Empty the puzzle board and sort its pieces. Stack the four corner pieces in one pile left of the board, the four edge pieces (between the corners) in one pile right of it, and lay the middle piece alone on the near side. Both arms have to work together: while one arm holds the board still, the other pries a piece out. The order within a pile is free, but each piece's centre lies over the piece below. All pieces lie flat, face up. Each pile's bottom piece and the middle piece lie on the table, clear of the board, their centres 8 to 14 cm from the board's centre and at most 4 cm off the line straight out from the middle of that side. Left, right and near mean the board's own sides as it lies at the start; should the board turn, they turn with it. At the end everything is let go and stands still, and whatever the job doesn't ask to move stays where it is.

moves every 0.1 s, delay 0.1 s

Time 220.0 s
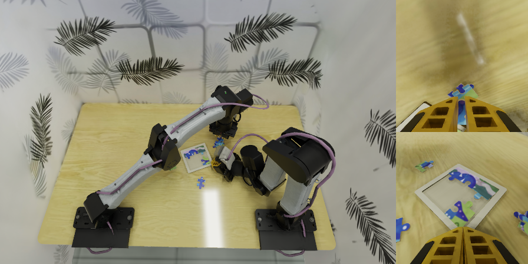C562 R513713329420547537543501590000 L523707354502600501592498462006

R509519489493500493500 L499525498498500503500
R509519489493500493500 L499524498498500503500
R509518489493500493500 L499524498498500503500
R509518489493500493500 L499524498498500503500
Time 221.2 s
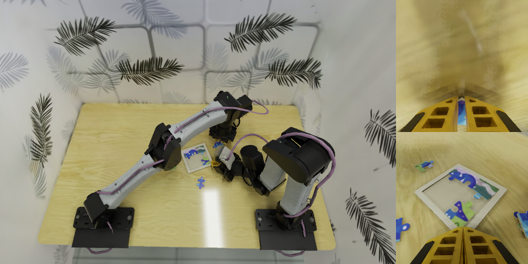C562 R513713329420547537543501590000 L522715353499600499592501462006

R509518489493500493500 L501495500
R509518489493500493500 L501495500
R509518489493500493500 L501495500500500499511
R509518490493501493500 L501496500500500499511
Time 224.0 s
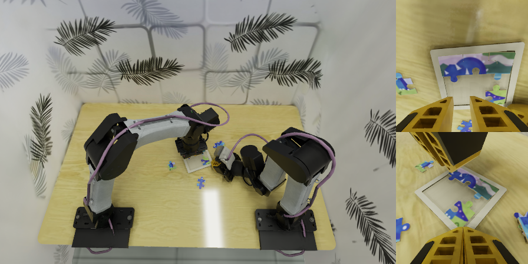C562 R513713329420547537543501590000 L492708333499600500594501533017

R509518489493500493500 L498511502500495500500
R510519490493501493500 L497513501
R510519490493501493500 L496512500
R510518490493501493500 L495515500
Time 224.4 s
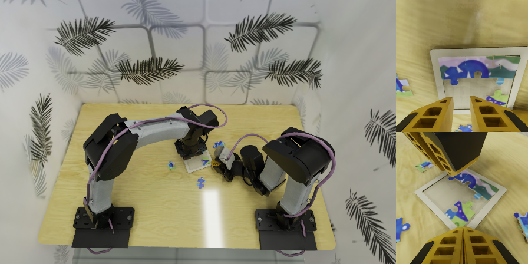C562 R513713329420547537543501590000 L493709334501600501593499536017

R509518489493500493500 L495516499
R509518489493500493500 L495516499498499502500
R510518490493500493500 L494515499498499503500
R510518490493501493500 L493514498498499503500
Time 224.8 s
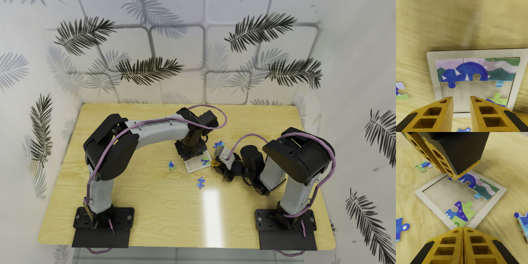C562 R513713329420547537543501590000 L494710334502600502593497536017

R509518489493500493500 L493514498497499503500
R509518489493500493500 L493513498497499504500
R509518489493500493500 L493512498497499503500
R509519489493500493500 L493512498497499503500
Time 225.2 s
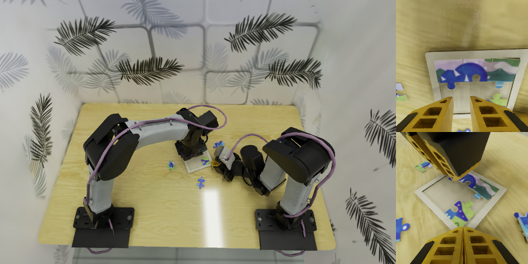C562 R513713329420547537543501590000 L494711334502600502593497536017

R509518489493500493500 L493512498497499503500
R509518489493500493500 L494511498498499503500
R509518489493500493500 L495508499
R509518489493500493500 L498503500
R510519489493501493500
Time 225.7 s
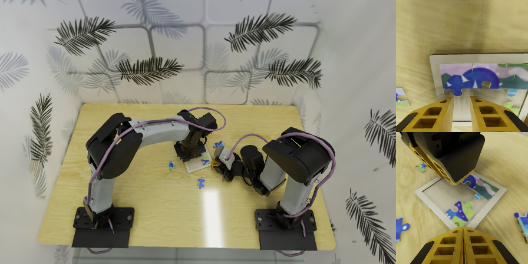C562 R513713329420547537543501590000 L492714333500600500593500537017

R509518490493500493500
R510518490493501493500
R510518490493501493500
R509518489493500493500 L499502501
R509518489493500493500 L498505501
R510518489493500493500 L497508501
R509518490493500493500 L497507500
R509518489493500493500 L499505500
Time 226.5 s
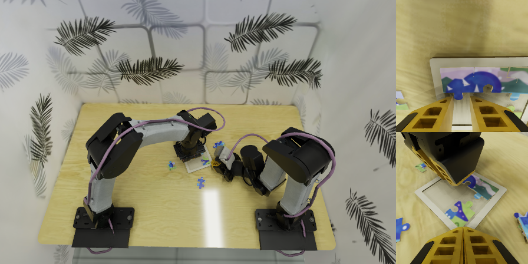C562 R513713329420547537543501590000 L492715334500600500593500537017

R509518489493500493500 L500503500
R509518489493500493500 L499503500
R509519489493500493500 L499503500
R509518489493500493500 L499503500499501500496
R509518489493500493500 L499503500
R509518489493500493500 L499503499
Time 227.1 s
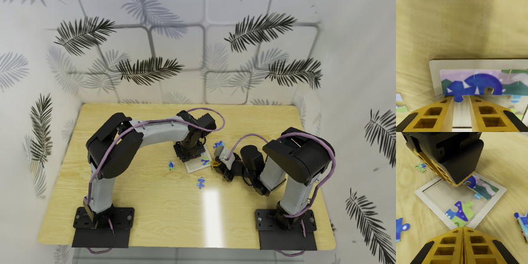C562 R513713329420547537543501590000 L492715334501600500593499538014

R509518489493500493500 L498503499
R510519489493500493500 L498503499
R509518489493500493500 L499502499
R509518489493500493500 L499502499500500501492
R509518489493500493500 L499502499500500501492
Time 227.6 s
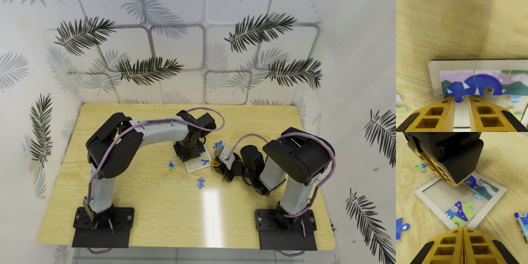C562 R513713329420547537543501590000 L492715334501600500593499537011

R509518489493500493500 L499502499
R509518489493500493500 L499502499
R509519489493500493500 L499502499
R510519489493501493500 L499502499
R509518489493500493500 L499502499
R510518490493501493500 L499502499
R510518490493501493500 L499502499
R510518490493501493500 L499502499
R510518490493500493500 L499502499
R510518490493500493500 L499502499
R509519489493500493500 L499502499
R509518489493500493500 L499502499
R509518489493500493500 L499498499500497500500
R509518489493500493500 L500493500500495500500
R509518489493500493500 L500487500500495500500
R509518489493500493500 L500481500500495500500
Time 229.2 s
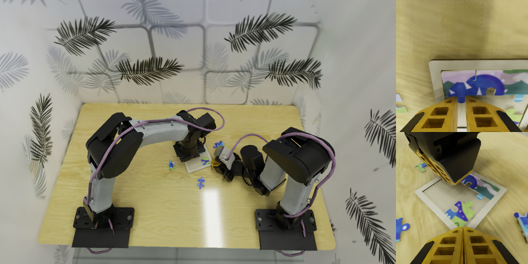C562 R513713329420547537543501590000 L492715334501600500593499538007

R509518489493500493500 L500481500500496500500
R509518489493500493500 L501481501500497500500
R509518489493500493500 L501483501501497500500
R509519489493500493500 L502483502501497499500
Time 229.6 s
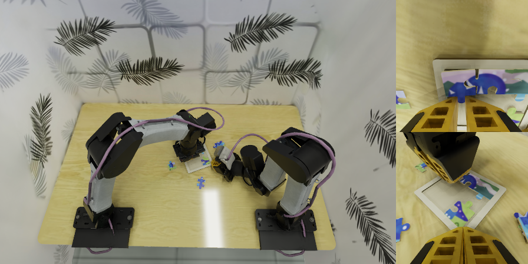C562 R513713329420547537543501590000 L491715333499600499592501539007

R509518489493500493500 L504484502502498499500
R509518489493500493500 L504484503502498498500
R509518489493500493500 L504486503502498498500
R509518489493500493500 L503488501
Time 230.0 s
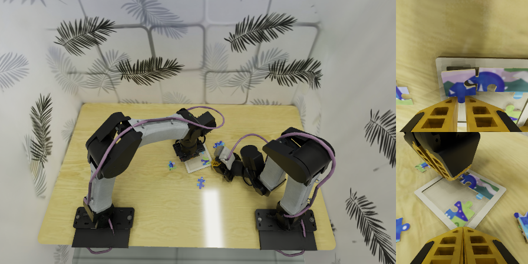C562 R513713329420547537543501590000 L491713334499600498591502541007

R510519489493500493500 L502490501
R510519489493501493500 L503492501
R509518489493500493500 L502495501
R509518489493500493500 L502499500
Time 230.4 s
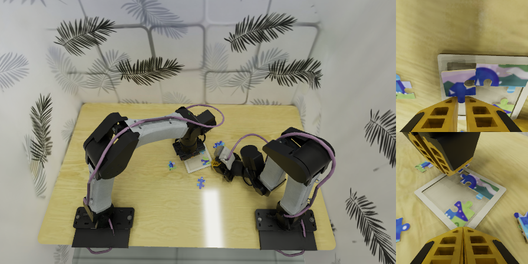C562 R513713329420547537543501590000 L491711334500600499591500542007

R510518490493501493500 L501501500
R509518489493500493500
R509519489493500493500
R510518490493500493500 L495495497
R510518490493501493500 L490489493
R509519489493500493500 L479487486
R509518489493500493500 L469490478500502501500
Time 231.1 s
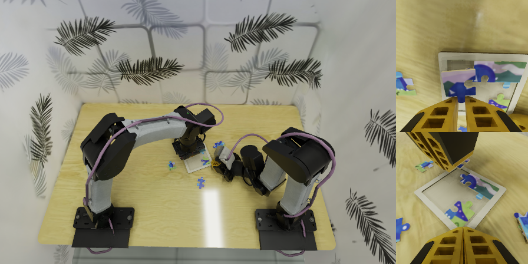C562 R513713329420547537543501590000 L491708334502600501591498542007

R509518489493500493500 L463499474499503502500
R509518489493500493500 L466505478499503502500
R509519489493500493500 L475508485499503502500
R510519489493500493500 L482512492500503500500
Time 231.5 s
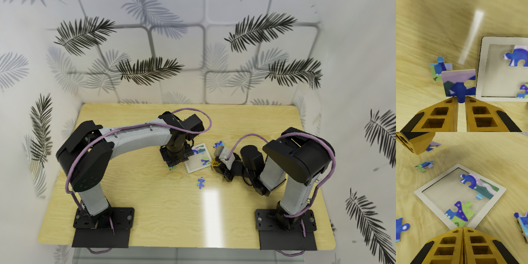C562 R513713329420547537543501590000 L479706325500600499591500541007

R509518489493500493500 L486514495501503500500
R509519489493500493500 L488515495501503500500
R509519489493500493500 L493514499
R509518489493500493500 L497513501
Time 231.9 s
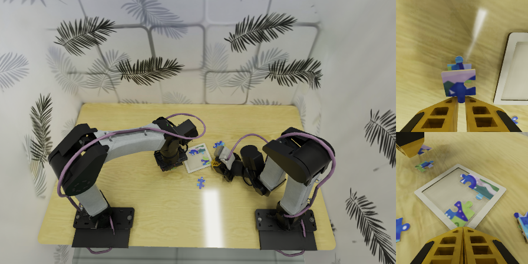C562 R513713329420547537543501590000 L476709322500600499592501540007

R509518489493500493500 L499513503
R509519489493500493500 L498513502
R509518489493500493500 L497515501
R509518489493500493500 L496517500
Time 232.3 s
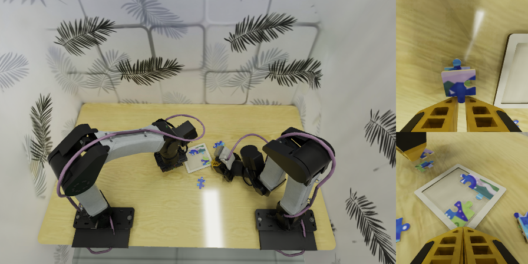C562 R513713329420547537543501590000 L476710323502600501592498540007

R510518489493500493500 L496516500
R510518490493501493500 L496514500
R509518489493500493500 L495513500498502502500
R509518489493500493500 L494513499498502502500
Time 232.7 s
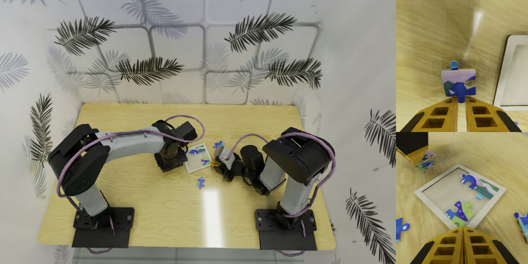C562 R513713329420547537543501590000 L477711323503600502592497539007

R509518489493500493500 L494513498498502503500
R509519489493500493500 L495511498498501502500
R509519489493500493500 L497506499
R509518489493500493500 L499502500
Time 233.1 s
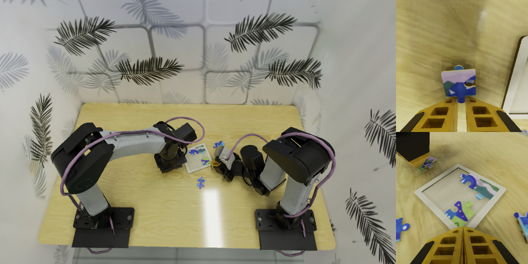C562 R513713329420547537543501590000 L475714323501600500592499538007

R509518489493500493500
R510518489493501493500
R510518490493501493500
R510518490493501493500
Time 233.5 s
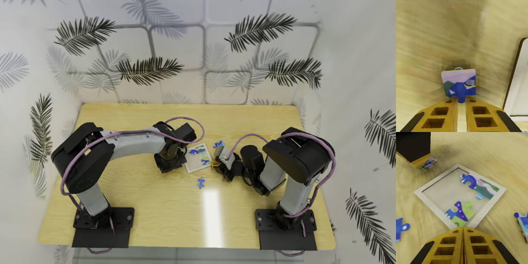C562 R513713329420547537543501590000 L475714323501600500592499538007

R510518490493501493500 L500500499499500500511
R510518490493500493500 L500500499500500500511
R510518490493500493500 L500500499500500500508
R509518489493500493500
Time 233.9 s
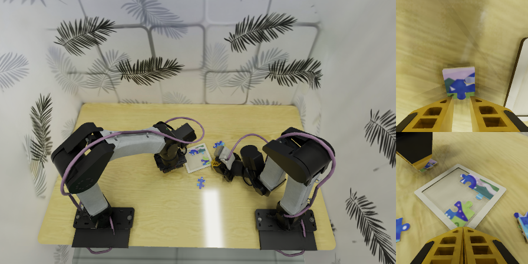C562 R513713329420547537543501590000 L475714323501600500592499538016

R509519488493500493500
R509518489493500493500
R509518489493500493500 L507488504
R509518489493500493500 L513477507
R509519489493500493500 L525472514
R509518489493500493500 L532474517
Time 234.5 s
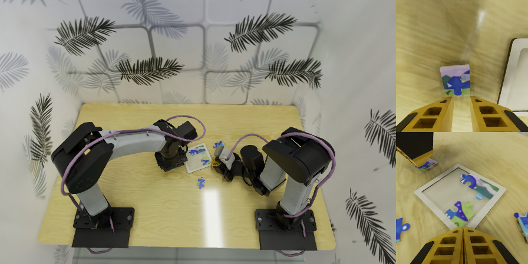C562 R513713329420547537543501590000 L479709326503600502592497538017

R509518489493500493500 L525485512498500502500
R509518489493500493500 L525493509497500504500
R510518490493501493500 L527496510497500504500
R510519489493501493500 L529496512498500503500
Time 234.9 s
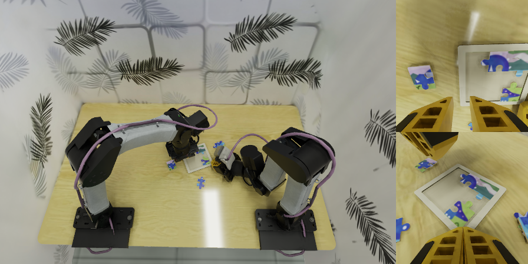C562 R513713329420547537543501590000 L489706332502600501593498537017

R510518489493500493500 L531498513
R510518490493501493500 L527501512498500502500
R510518490493501493500 L525503511
R509518489493500493500 L519507507
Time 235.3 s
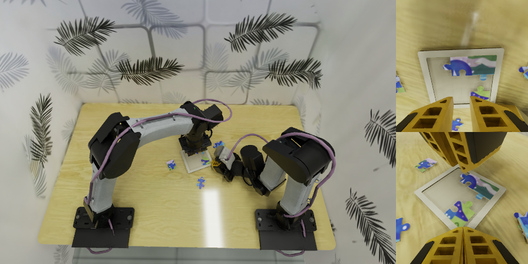C562 R513713329420547537543501590000 L500706338502600501593497536017

R509519489493500493500 L514509503498500502500
R509518489493500493500 L512510502
R509518489493500493500 L509507500
R510519490493501493500 L506507499
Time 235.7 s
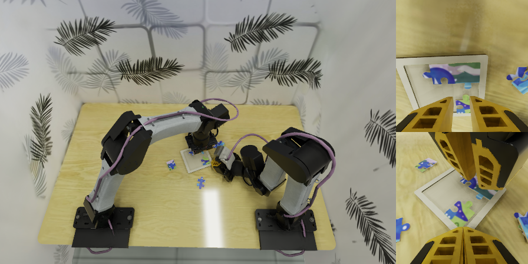C562 R513713329420547537543501590000 L503710339501600500594499535017

R510519490493501493500 L504506498
R510519489493500493500 L504508498
R509518489493500493500 L504509498
R509518489493500493500 L504511498
